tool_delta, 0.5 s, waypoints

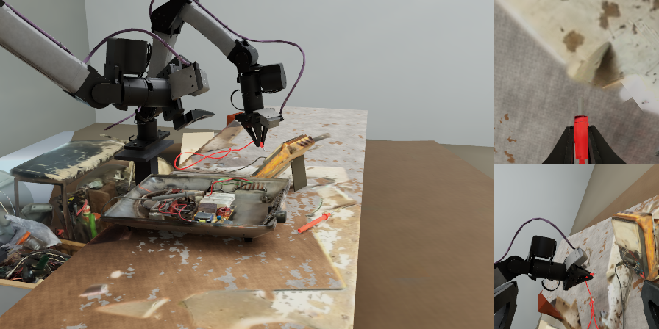R -93 188 1053, 79 13 60, 21 86 -47, 88. L 36 385 1382, 16 98 -11, -78 6 -62, 9. Camera 448, 0 31 95, 100 0 0

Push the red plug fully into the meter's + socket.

R500500500500500500501 L595652488532493515491
